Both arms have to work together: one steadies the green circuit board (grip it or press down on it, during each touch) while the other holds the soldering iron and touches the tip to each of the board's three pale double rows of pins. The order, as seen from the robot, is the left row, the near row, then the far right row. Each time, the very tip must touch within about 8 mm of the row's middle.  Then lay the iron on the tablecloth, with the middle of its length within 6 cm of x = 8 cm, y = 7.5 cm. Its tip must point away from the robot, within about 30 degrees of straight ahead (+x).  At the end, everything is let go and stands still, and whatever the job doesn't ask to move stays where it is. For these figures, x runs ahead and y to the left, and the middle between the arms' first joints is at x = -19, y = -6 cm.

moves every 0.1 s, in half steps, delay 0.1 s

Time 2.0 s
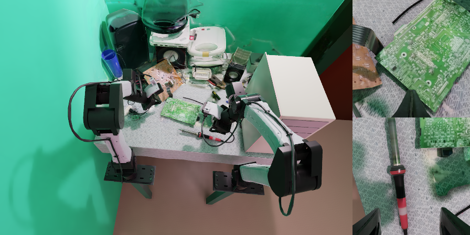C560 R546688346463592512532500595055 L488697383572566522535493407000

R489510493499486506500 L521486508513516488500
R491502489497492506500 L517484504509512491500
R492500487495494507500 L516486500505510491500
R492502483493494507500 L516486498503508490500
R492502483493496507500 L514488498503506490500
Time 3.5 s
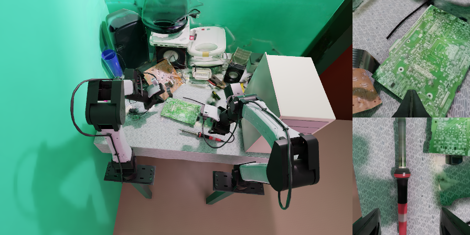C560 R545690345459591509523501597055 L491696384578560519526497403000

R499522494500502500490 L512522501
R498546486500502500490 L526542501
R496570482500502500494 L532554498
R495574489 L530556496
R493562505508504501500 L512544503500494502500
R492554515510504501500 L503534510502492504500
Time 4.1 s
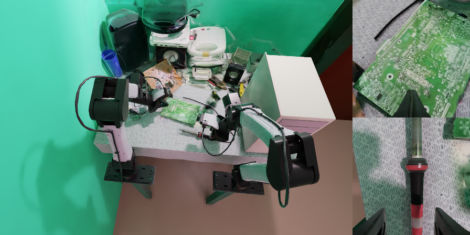C560 R546701340460592505523505597045 L497702383579559516523496403000

R491538521510504503500 L495528509502492504500
R492530521510502501500 L495528505501494506500
R494522519508502501500 L494528501499496506500
R496520515508502501500 L494528499498496504500
R495516511 L494528497498496504500
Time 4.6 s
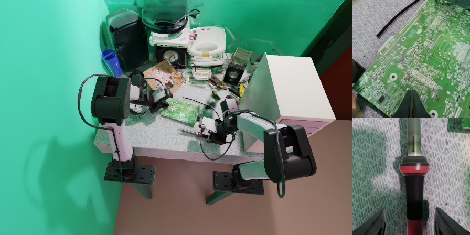C560 R545709341459591508524503597045 L497705384579559518524498403000

R497514506 L491528495498496504500
R497508506 L491522495498496504500
R497504506 L491518495498496504500
R497502504 L494516497498496504500
R497502504 L494516497498496504500
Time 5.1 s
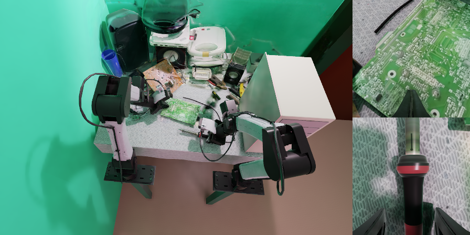C560 R545711341459591509524501597045 L497707384579559518524498403000

R498502502 L493516495498496504500
L493516495497496504500
L494514497497496504500
L494508499
L494508499
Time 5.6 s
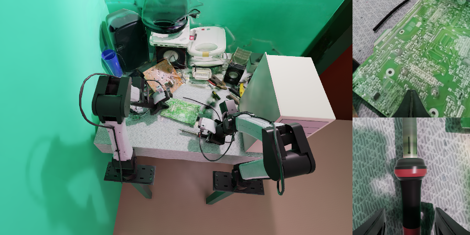C560 R544711342459591510525501597045 L497708384579559519525498403000

L496508498
R502502500500500498460 L496508498
R502502500500500498460 L496508498
R502502500500500498476 L496508498
R502500500500500498486 L496508498
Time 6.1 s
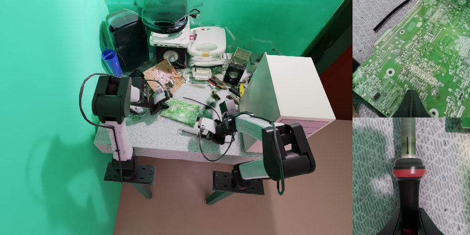C560 R544711342459591510525501597015 L497708384579559519525498403000

R502500498498500498486 L496508498
R500500500500500498486 L496508498
R500472500497500494490 L496508498
R500444500497502490490 L496508498
R494400519493508477490 L496508498
R489364544492512467490 L496508498
R482376569487516459490 L496508498
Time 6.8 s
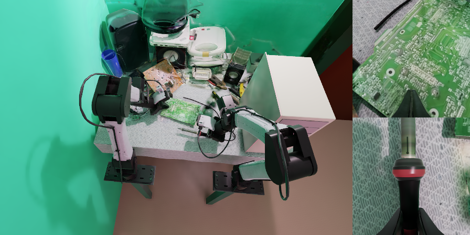C560 R543703344466594508525501597015 L497708384579559519525497403000

R489410576478522452490 L496508498
R495452571471526447490 L496508498
R494464569471524445490 L496508498
R493474557478522450490 L496508498
R493486545483518456490 L496508498
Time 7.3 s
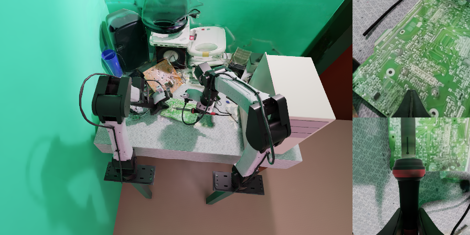C560 R535687365493600502534501594015 L497708384579559519525497403000

R504498516484516466490 L496508498
R506504503486512471490 L496508498
R511496495492510481490 L496508498
R511490495495506489490 L496508498
R511486495497504494490 L496508498
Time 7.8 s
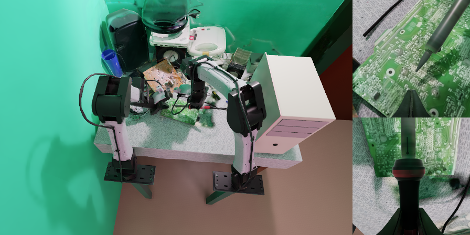C560 R532689370510599494540502591015 L497708384579559519525497403000

R508488497 L496508498
R506488499 L496508498
R506490501 L496508498
R504492502 L496508498
R504496500 L496508498
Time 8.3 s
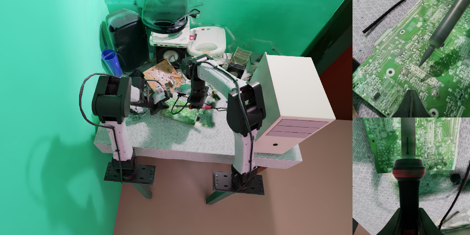C560 R533687370512599493541502591015 L497708384579559519525497403000

R504498500 L496508498
L496508498
L496508498
L496508498
L496508498
